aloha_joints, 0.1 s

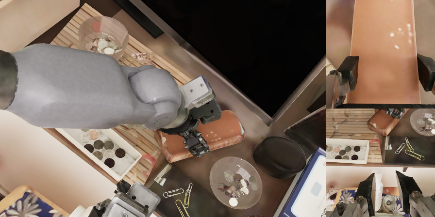R joints -128 -62 90 125 146 15 68, 473 -31 160, 66 6 -75, 10 -100 0, 29. L joints 151 88 -82 -46 -118 24 -2, 749 -57 17, 49 -34 -80, -57 -82 0, 62. Camera 225 -63 820, 55 12 -83, 52 -82 23
[2.628, 1.537, -1.434, -0.809, -2.055, 0.424, -0.031, 0.70, -2.229, -1.083, 1.569, 2.185, 2.542, 0.261, 1.185, 0.33]

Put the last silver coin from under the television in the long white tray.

[2.631, 1.534, -1.437, -0.808, -2.056, 0.424, -0.035, 0.60, -2.228, -1.084, 1.568, 2.185, 2.543, 0.261, 1.185, 0.34]
